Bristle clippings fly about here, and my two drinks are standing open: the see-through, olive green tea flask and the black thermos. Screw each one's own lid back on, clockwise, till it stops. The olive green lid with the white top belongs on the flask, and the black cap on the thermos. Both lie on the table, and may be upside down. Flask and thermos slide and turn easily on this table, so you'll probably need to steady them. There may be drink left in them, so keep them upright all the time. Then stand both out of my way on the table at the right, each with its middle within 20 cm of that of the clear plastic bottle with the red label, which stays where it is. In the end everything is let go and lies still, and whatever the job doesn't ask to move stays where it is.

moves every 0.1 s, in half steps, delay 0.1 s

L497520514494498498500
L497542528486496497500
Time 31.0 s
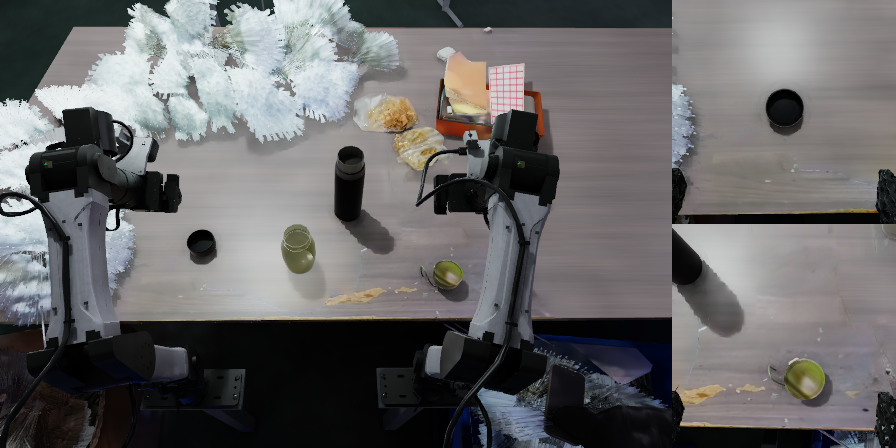C557 R562653365497587549600503501094 L415653367501587550600500500094

L496578546476494495500
L493604558468490495500
L497620558466488496500
L498624554466486498500
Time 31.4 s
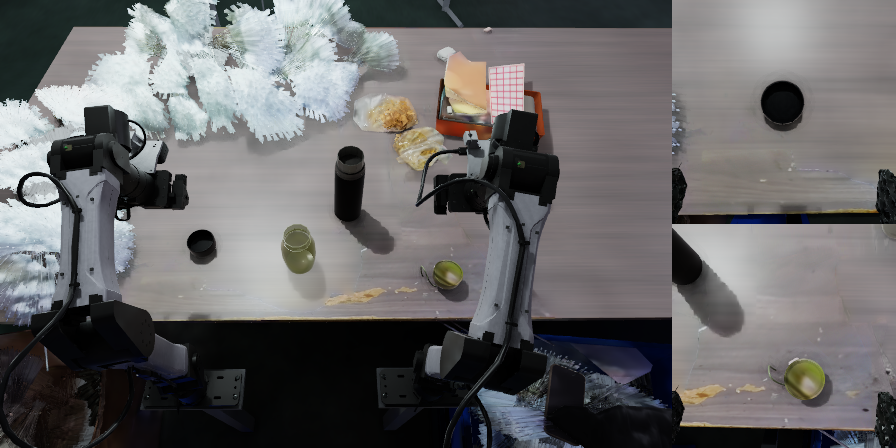C557 R562653365497587549600503501094 L415666374503593537600496502094

L500626544466486498500
L500626538468484501500
L503628526468486503500
L505630516468486505500
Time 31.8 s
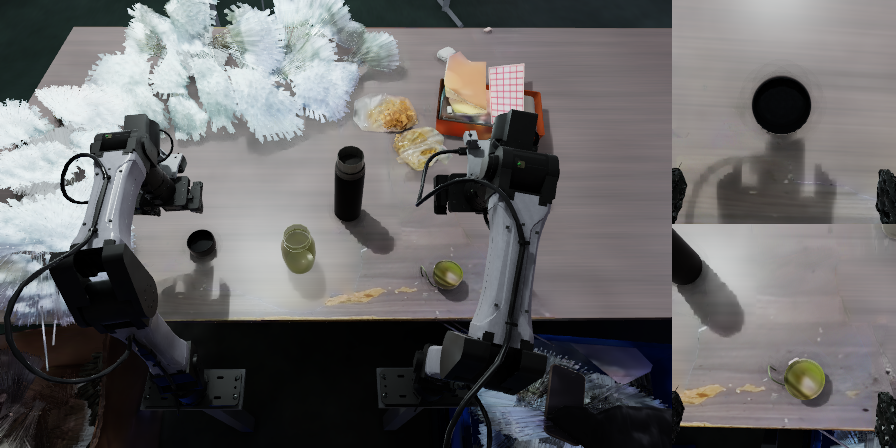C557 R562653365497587549600503501094 L415687381503598519600496507094

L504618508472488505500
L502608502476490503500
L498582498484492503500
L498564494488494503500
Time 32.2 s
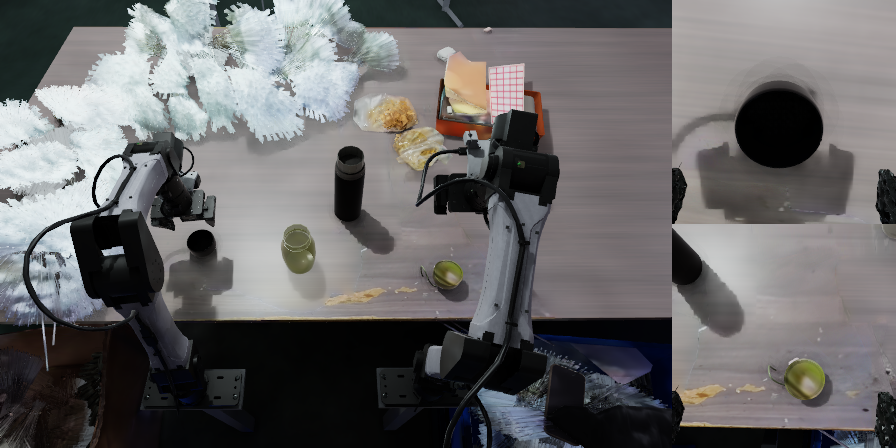C557 R562653365497587549600503501094 L416706383502600505599498512094

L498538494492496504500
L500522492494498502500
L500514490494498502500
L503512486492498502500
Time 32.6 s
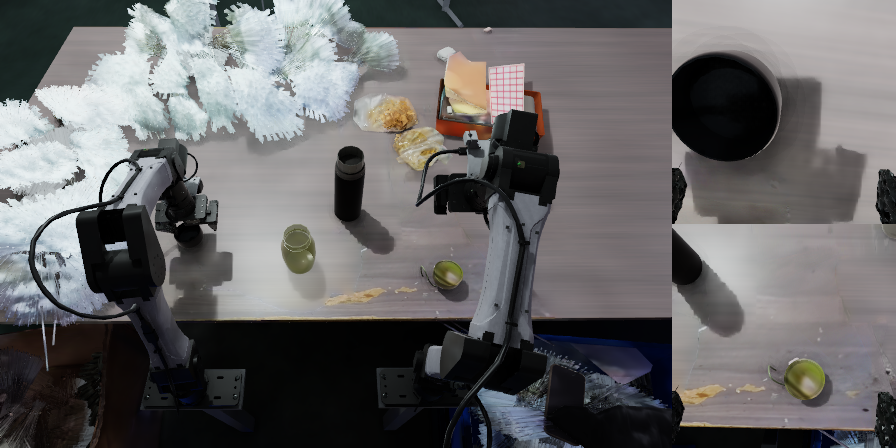C557 R562653365497587549600503501094 L415710384501600505599498513094

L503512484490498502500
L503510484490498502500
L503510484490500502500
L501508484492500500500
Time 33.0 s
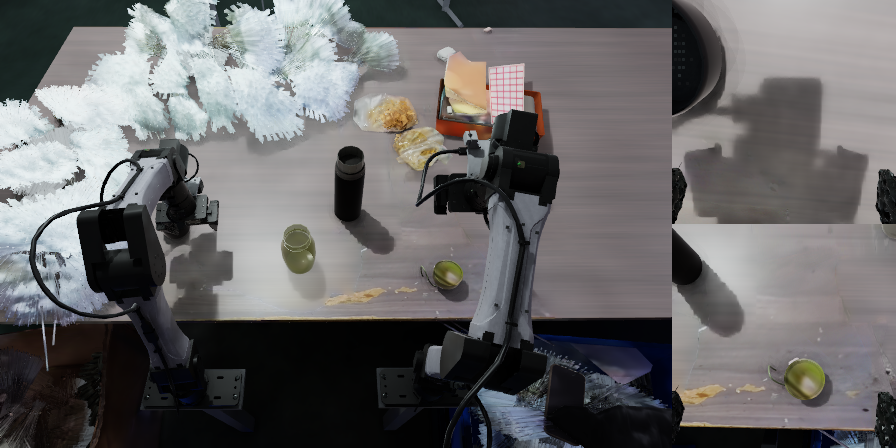C557 R562653365497587549600503501094 L415711385501600504599499514094

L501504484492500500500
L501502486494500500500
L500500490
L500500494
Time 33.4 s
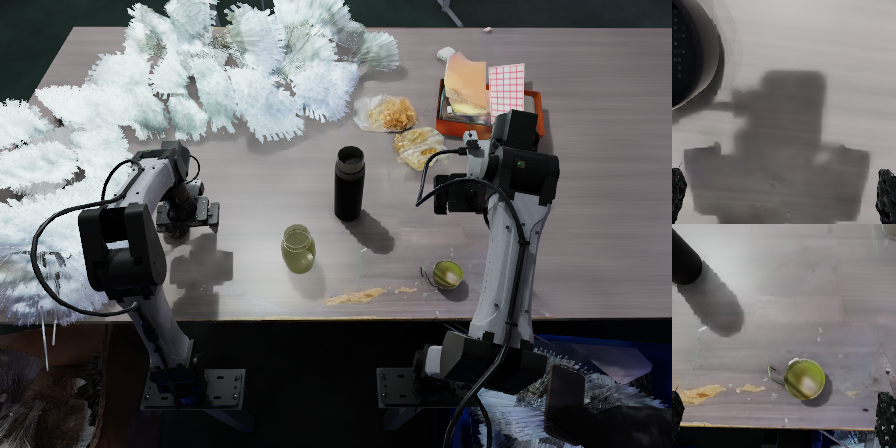C557 R562653365497587549600503501094 L416712383500600502599499514094

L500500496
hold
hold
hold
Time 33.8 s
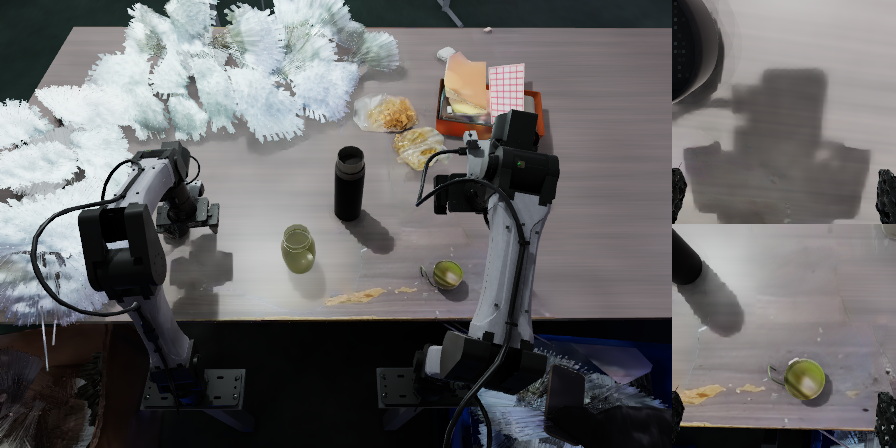C557 R562653365497587549600503501094 L416712383501600501599499514094

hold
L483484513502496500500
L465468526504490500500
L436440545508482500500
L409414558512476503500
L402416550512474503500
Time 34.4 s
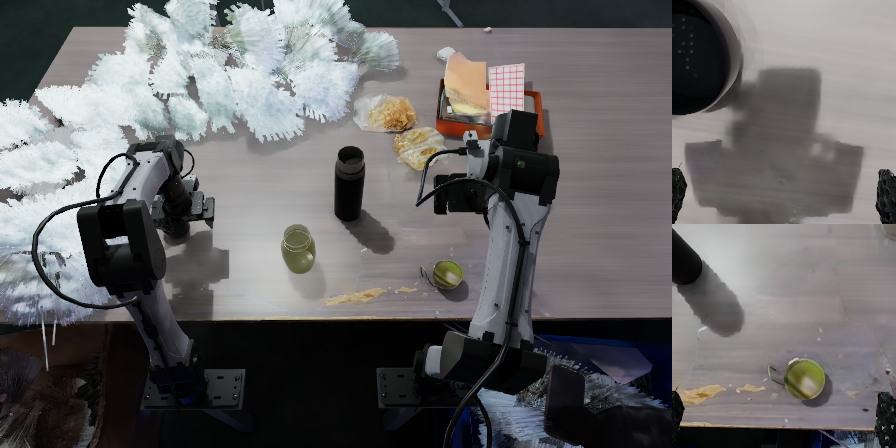C557 R562653365497587549600503501094 L411708387500600502598499518094

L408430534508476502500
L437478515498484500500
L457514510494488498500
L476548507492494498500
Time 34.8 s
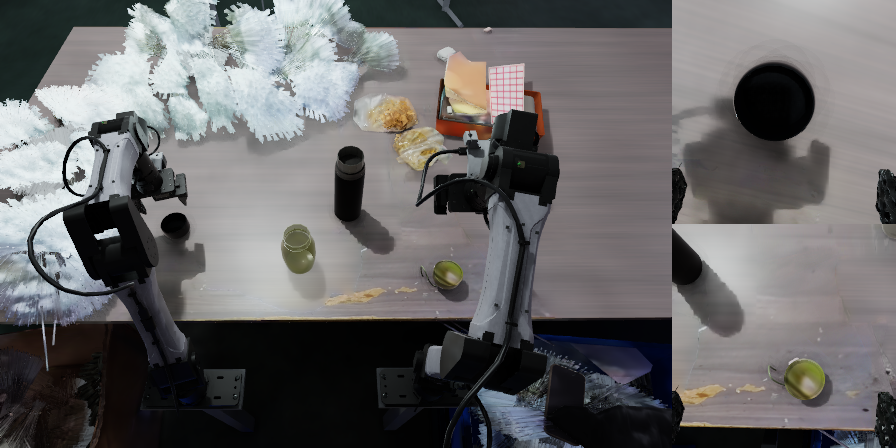C557 R562653365497587549600503501094 L398700393499600506596500529094

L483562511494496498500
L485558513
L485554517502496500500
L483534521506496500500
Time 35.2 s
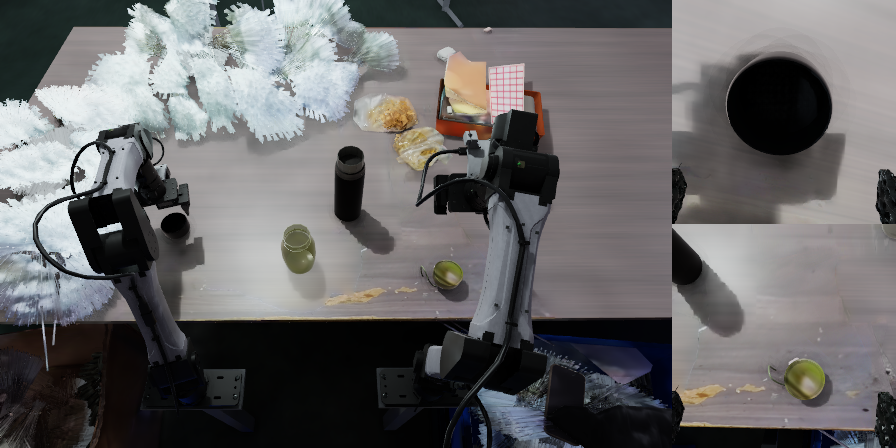C557 R562653365497587549600503501094 L397709391501600497595500530094

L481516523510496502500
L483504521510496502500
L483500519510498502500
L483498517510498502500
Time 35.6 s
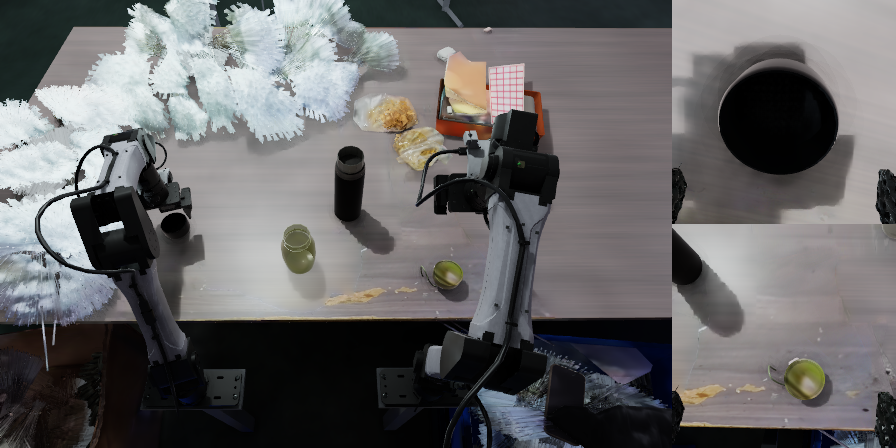C557 R562653365497587549600503501094 L397712392501600497595500530094

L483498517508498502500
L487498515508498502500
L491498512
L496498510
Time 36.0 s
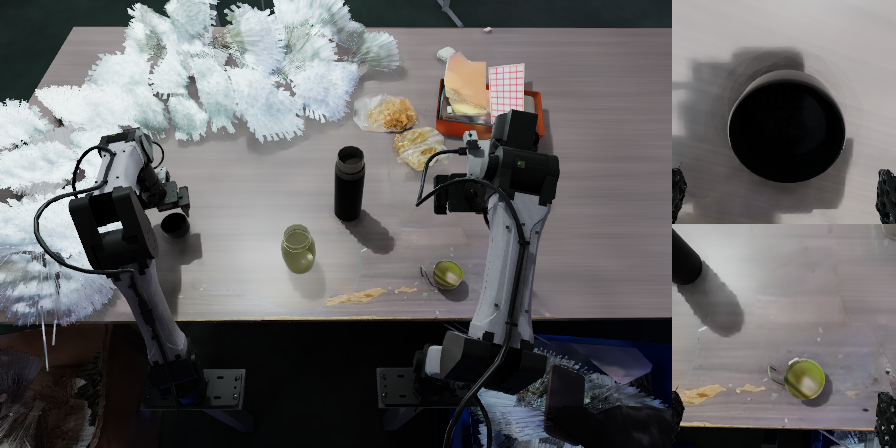C557 R562653365497587549600503501094 L395712393501600499595500531094

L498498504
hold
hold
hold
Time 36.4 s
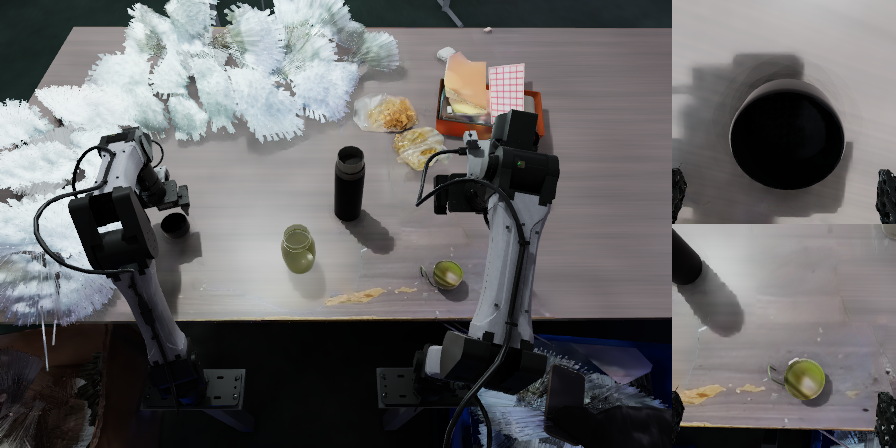C557 R562653365497587549600503501094 L395712394500600501595500531094

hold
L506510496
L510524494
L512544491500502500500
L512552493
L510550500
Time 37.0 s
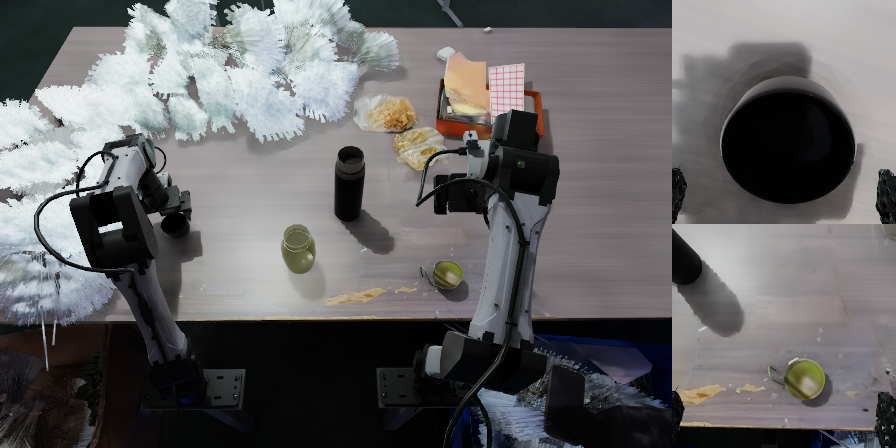C557 R562653365497587549600503501094 L396718392501600499595500531094

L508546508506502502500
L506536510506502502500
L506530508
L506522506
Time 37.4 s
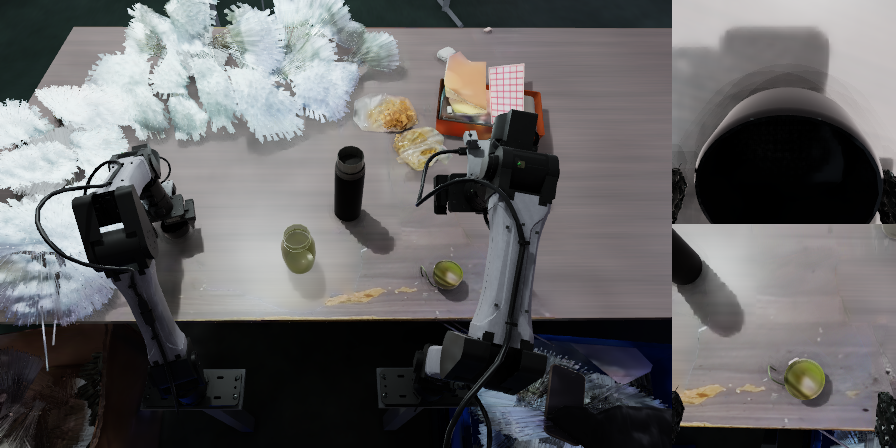C557 R562653365497587549600503501094 L396724392500600500595499531094

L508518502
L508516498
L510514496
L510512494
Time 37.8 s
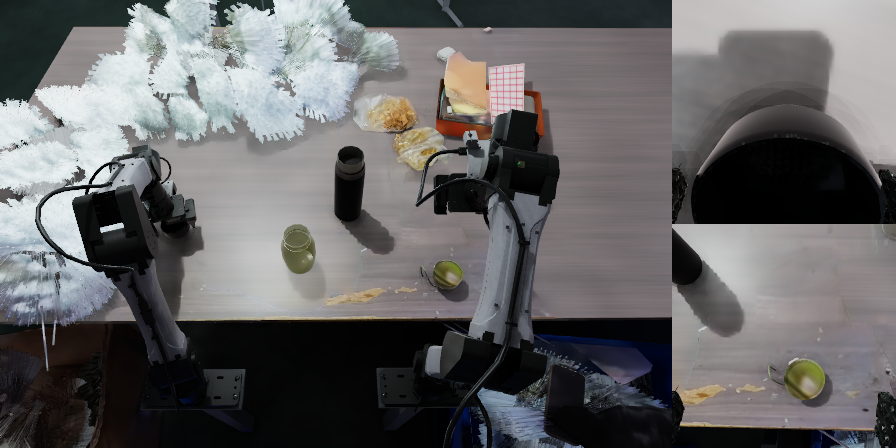C557 R562653365497587549600503501094 L396725393500600503595499531094

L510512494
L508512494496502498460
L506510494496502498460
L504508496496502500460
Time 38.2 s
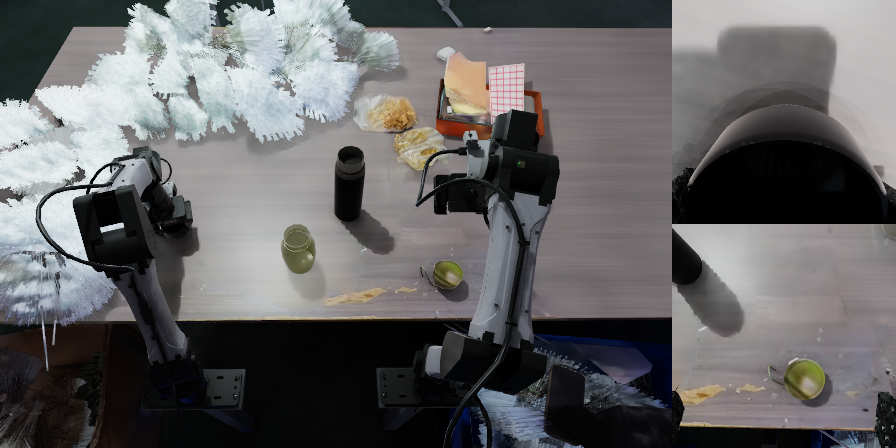C557 R562653365497587549600503501094 L396726393500600502595499531072

L504506496498502500460
L504506496498502500460
L504506496498502500460
R481506521507504514500 L504506496
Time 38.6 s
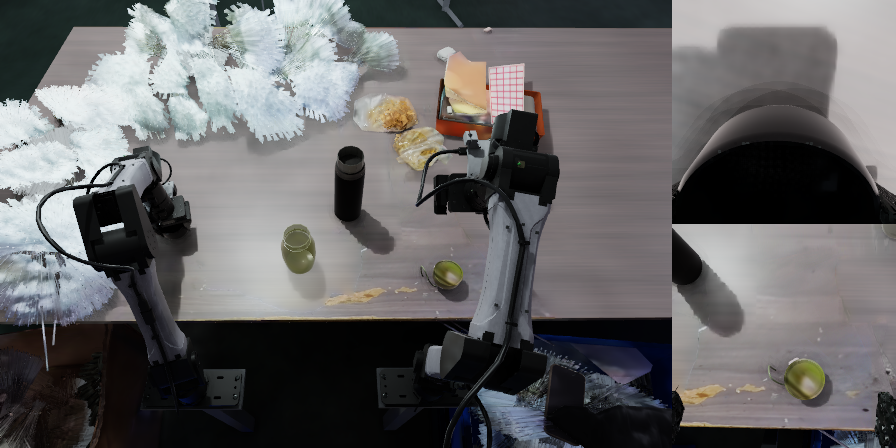C557 R562653365497587549600503501094 L396726393500600502595499531068

R464514542515508529500 L504506496
R429522571526512553500 L504506496
R402516590535514572500 L504506496
R380502589538514588500 L504498496
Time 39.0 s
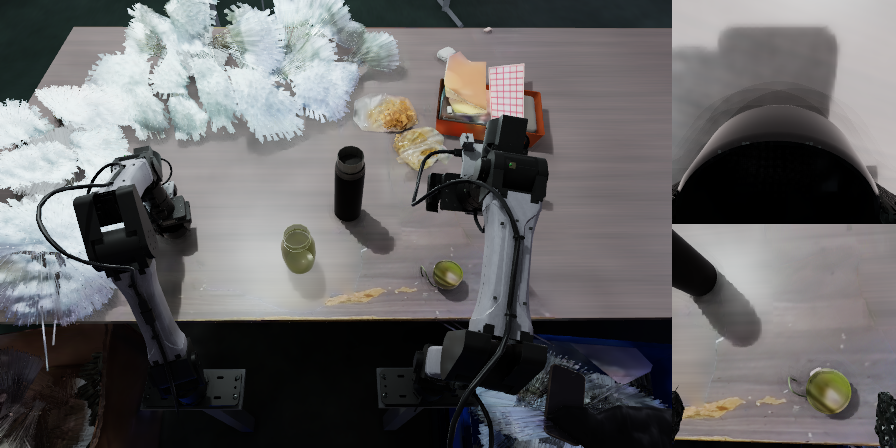C557 R557660370487586550599517496094 L396726393499600502595500531068

R370484584542512598500 L504492496
R361472564535504604500 L504468496
R356464547529498607500 L504444498
R355458519519486607500 L522424511508504494490
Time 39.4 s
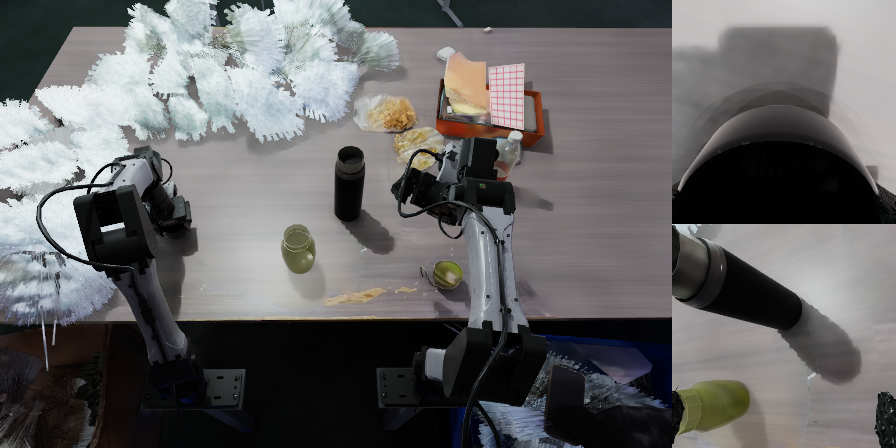C557 R540669380458569559582557492094 L396726393499600501595500531068

R358456493511478607500 L535404530520506491490
R366456460501468600500 L566400553541512486490
R373456434496458596500 L593388574561518479490
R386458405488450588500 L616376587577524472490
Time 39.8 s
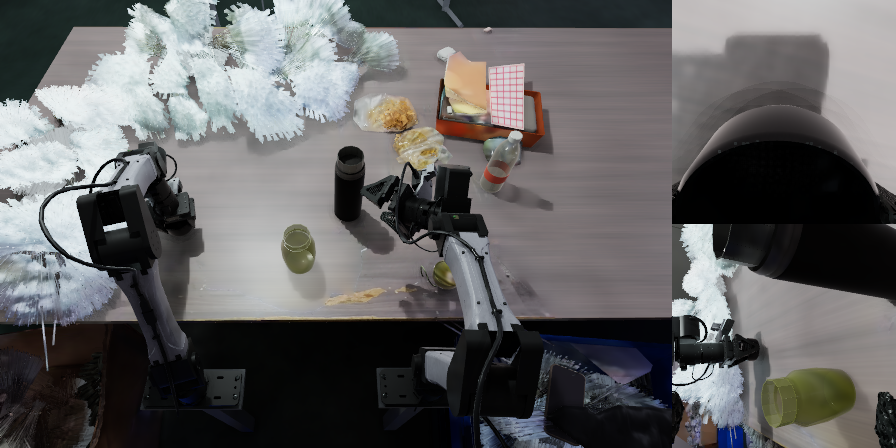C557 R520674377427542554545589492094 L401722394502600504596497527068

R399464385484442579500 L626374594586528468490
R418468370481440565500 L630372590588532464490
R434470363484438553500 L634368586588536462490
R451458394496448538500 L639358572588540460490
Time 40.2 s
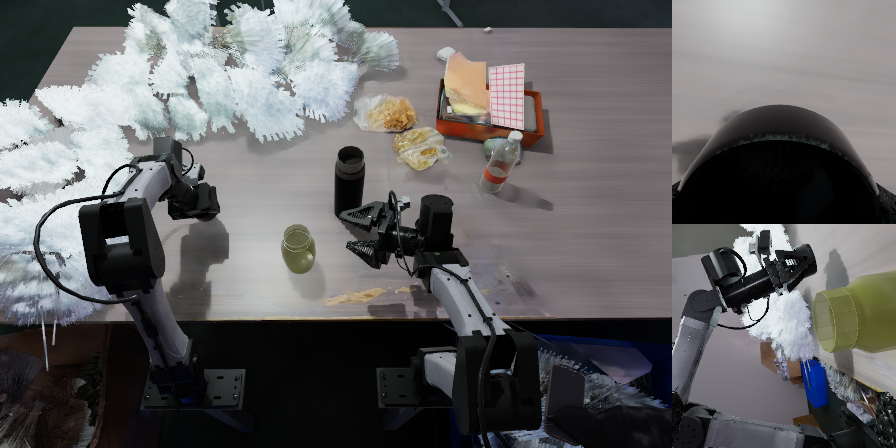C557 R506678361407517531512598482094 L420714401518594530597478511068

R461448424507458526500 L641346561590544460490
R467430476523476517500 L642338539590546460490
R471424511532490511500 L641330525590550460490
R475432527532498507500 L638326502590552460490
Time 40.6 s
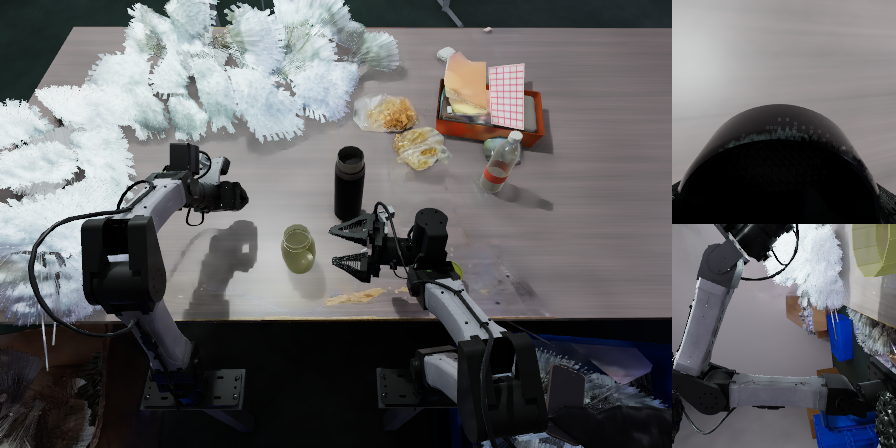C557 R500673352401505515502598483094 L441706404540578549591463484068

R480432537532504505500 L635324488588556460490
R487442527528506505500 L628326464586558460490
R491460520518506503500 L622324450586560460490
R493474512512504503500 L611328429586562462490
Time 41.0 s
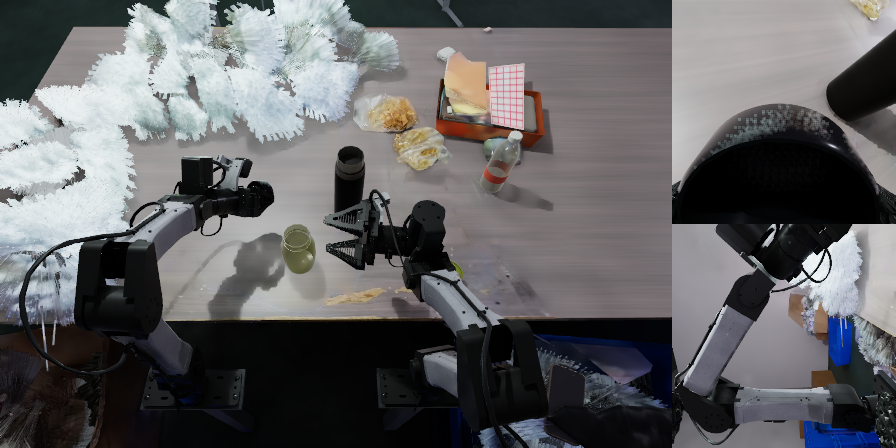C557 R497667355401501514500600493094 L460695399563555555577457454068

R494476510510502502500 L606328415586562464490
R496476508510502502500 L593334396586564466490
R496478508508502502500 L585340384584564468490
R496480508506502502500 L570352371583564470490
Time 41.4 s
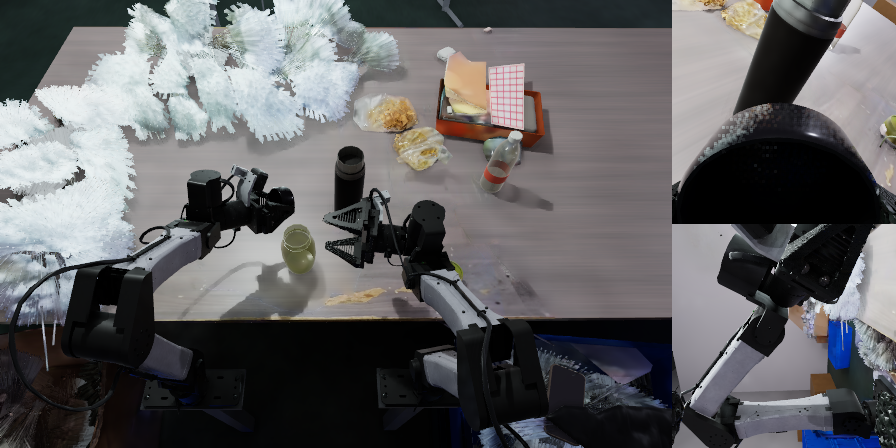C557 R497666356401500515500600495094 L476684385583530546555462426068

R498486506 L560362363581564470490
R498494504 L544378372575556473490
L533390383569550477490
L518404421557534483490
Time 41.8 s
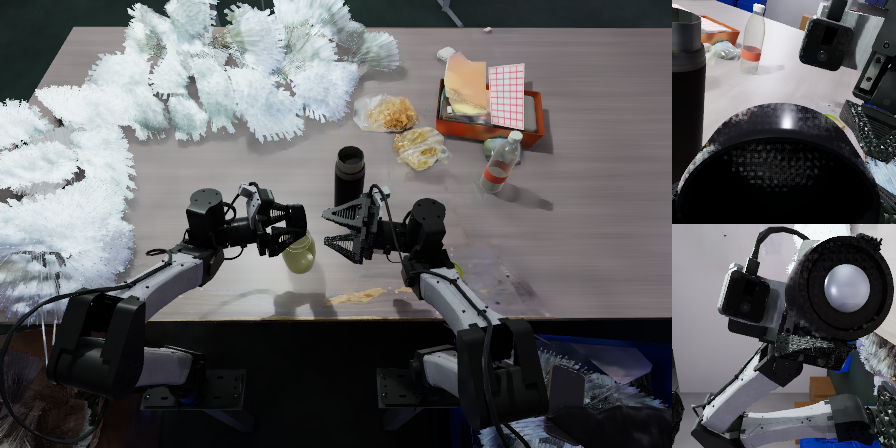C557 R497664356401499516499600498094 L485675368595511528529476407068

L508418448545524486490
L501430468537514490490
L499438474530512491490
L499442476528510493490
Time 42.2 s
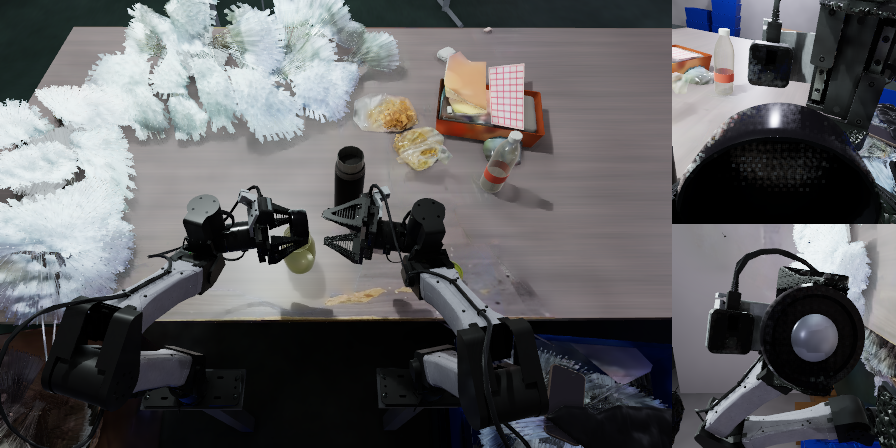C557 R497664357401499516499600498094 L487671362598505520521485403068

L499442478526508493490
L499450482524506493490
L498464492516504495490
L500482498508502498490
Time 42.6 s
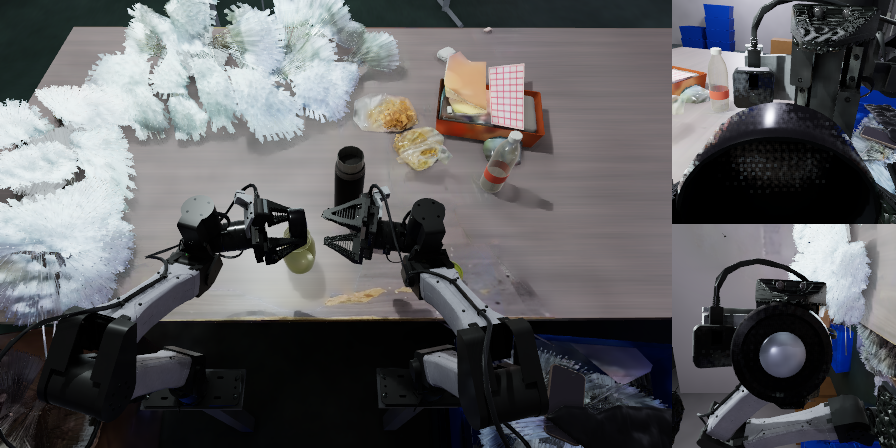C557 R497664357401499516499600498094 L487665359599500517517494402068

L500492504
L500494506
L500494506
L500496506
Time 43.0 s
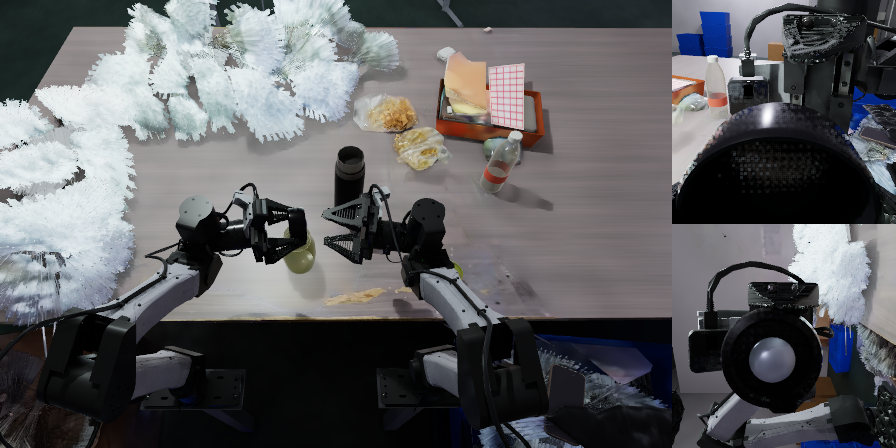C557 R497664357401499516499600498094 L487664359599499516516497401068

L500500504
L500502504
L500504502
L500504502
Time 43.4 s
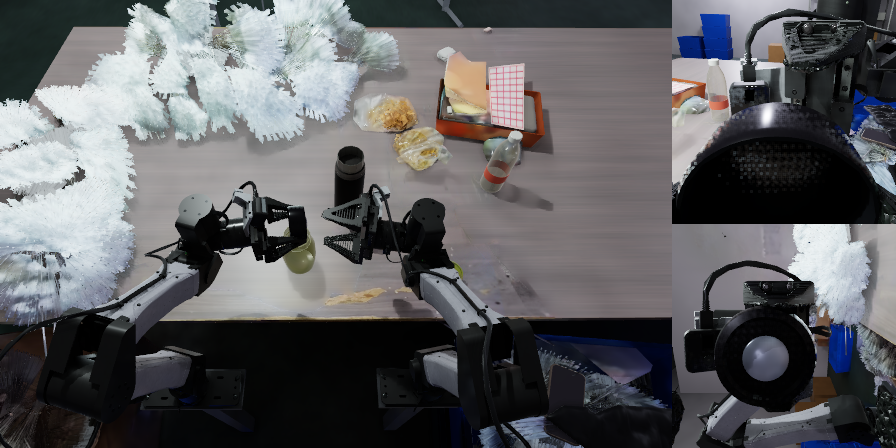C557 R497664357401499516499600498094 L487663359599499516516498401068

L500504502
hold
hold
hold
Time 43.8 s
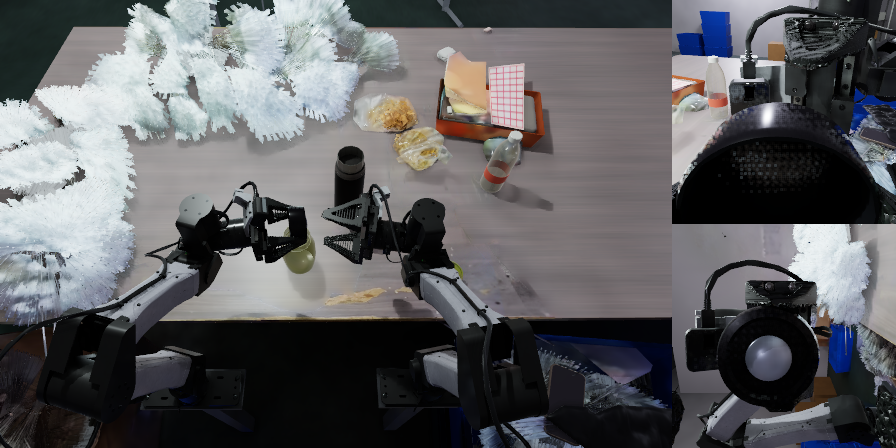C557 R497664357401499516499600498094 L487663359599499516516496401068

hold
hold
R488498501
R478496505
R460494508
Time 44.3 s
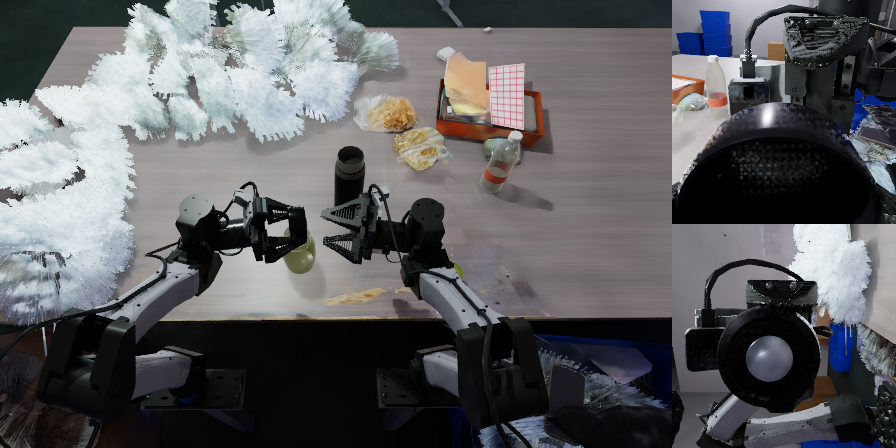C557 R496664356401499515499600498094 L487663359599499516516496401068

R449494514
R447496516
R451498518500506498500
R465500516500508498500
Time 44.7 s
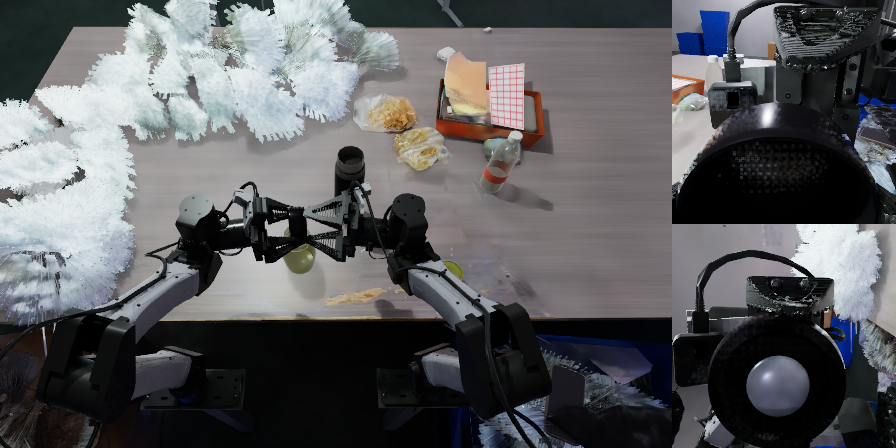C557 R487662356401499512499600498094 L487663359599499516516496401068

R475502515500508498500
R487506511500508498500
R493510512498506498500
R500510508
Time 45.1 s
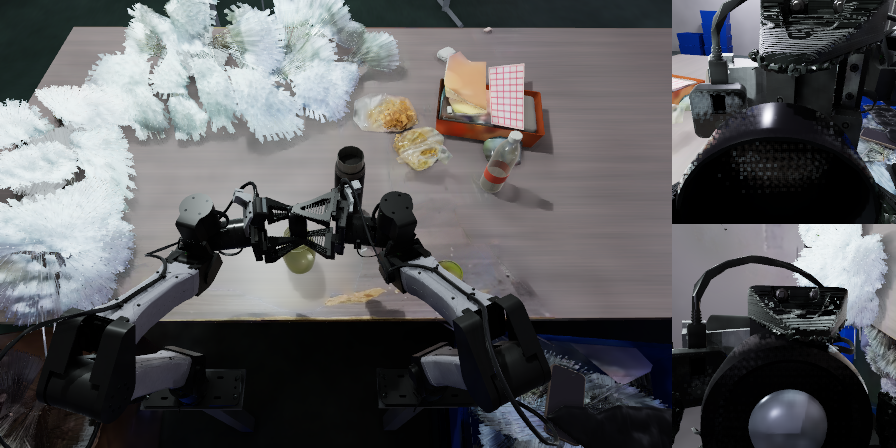C557 R482662357401499514498600498094 L487663359599499516516496401068

R500508506
R500506504
R500506504
R500504502
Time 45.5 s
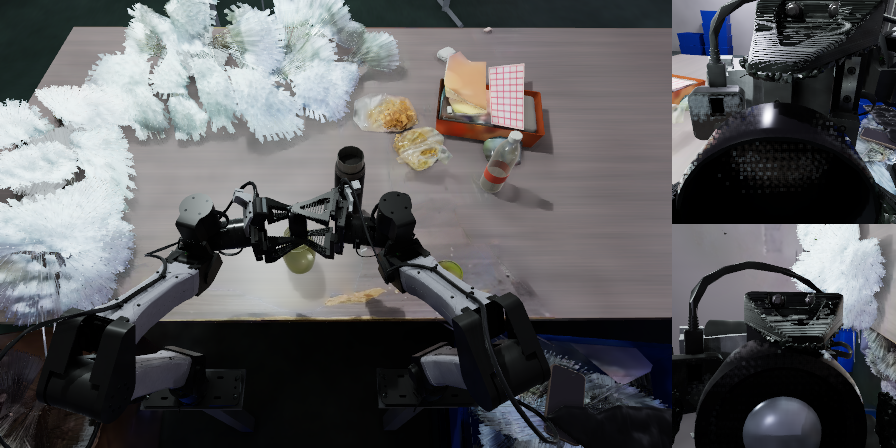C557 R482662358401499515498600498094 L487663359599499516516496401068

R500504502
R500504500
hold
hold
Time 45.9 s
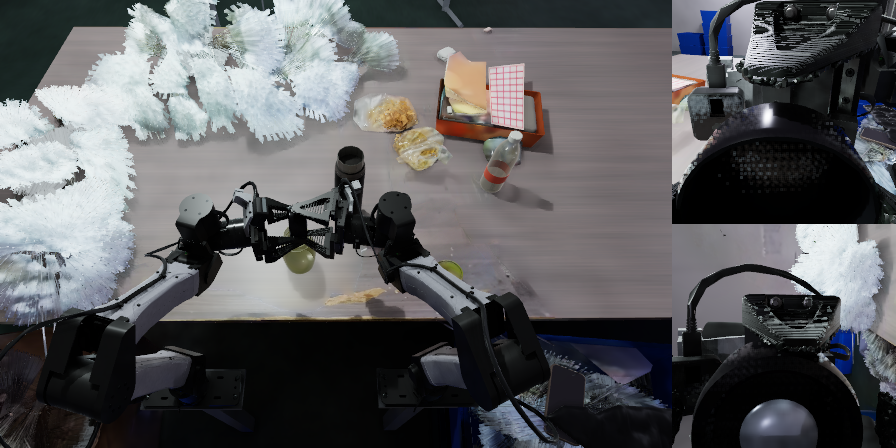C557 R482662358401499516499600498094 L487663359599499516516496401068

R500502500500500498460
R500500500500500500460
R500498500500500500460
R502500500500500500460
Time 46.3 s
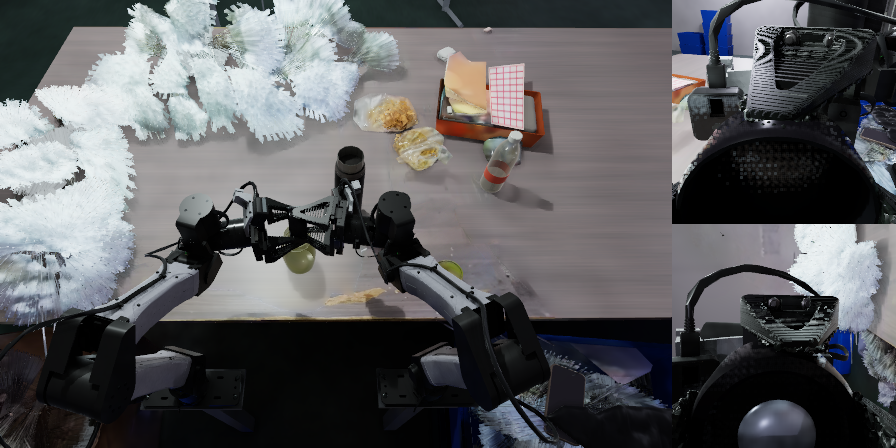C557 R482663359401500516499600498069 L487663359599499516516496401068

R500500498500500500460
R500500498500500500460
hold
hold
L500500500500500500527
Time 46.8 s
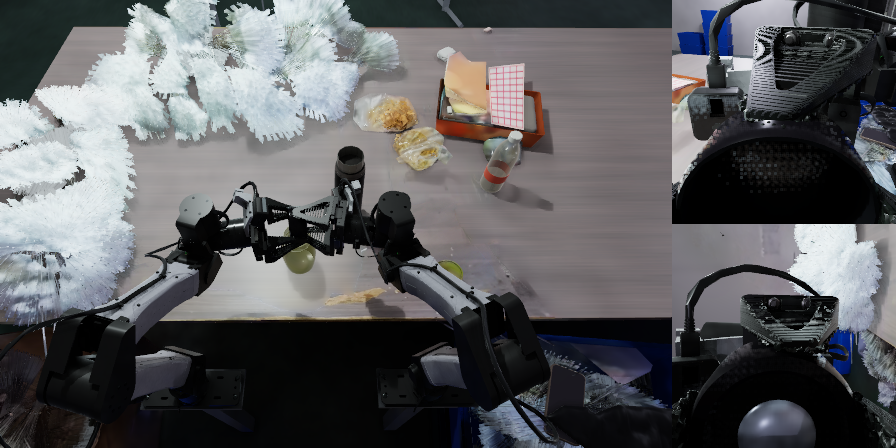C557 R482663359401500516499600498069 L487663359599499516516496401068

L500500500500500500527
L500500500500500500523
hold
hold
